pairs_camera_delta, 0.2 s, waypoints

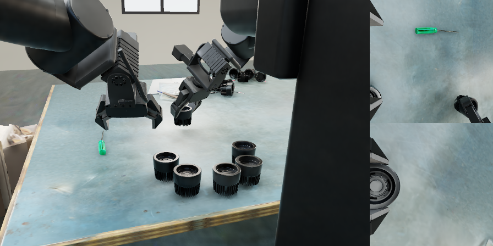R -7 -37 976, -39 63 67, 73 -24 65, 60. L -120 6 701, -6 53 84, 100 -2 9, 95. Camera 371, 1 -94 -34

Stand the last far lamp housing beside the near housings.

R: position x=+8 y=+15 z=-35 rotation rx=-0.5 ry=-2.7 rz=-1.0 grip=-14 | L: position x=-35 y=-11 z=+0 rotation rx=+0.0 ry=-1.5 rz=-0.2 grip=+6
